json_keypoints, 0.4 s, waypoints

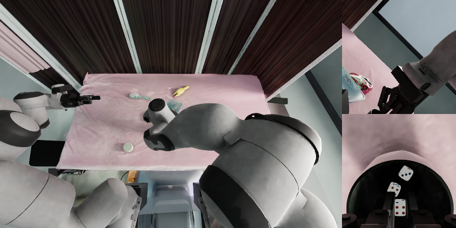R 386 54 63, 0 0 -100, 82 -58 0, 9. L 487 399 263, 5 -100 1, -70 -3 71, 85. Camera 119 -5 877, 42 0 -91, 0 -100 0
{"right": {"points": [385.8, 53.7, 183.4, 373.9, 62.5, 63.4, 397.6, 45.7, 63.4]}, "left": {"points": [481.7, 518.4, 261.9, 450.4, 397.1, 299.8, 524.2, 400.0, 225.6]}}

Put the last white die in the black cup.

{"right": {"points": [383.8, 51.5, 198.7, 365.5, 64.6, 78.8, 401.4, 39.1, 78.7]}, "left": {"points": [482.0, 517.9, 262.0, 450.7, 396.5, 299.6, 524.4, 399.6, 225.6]}}
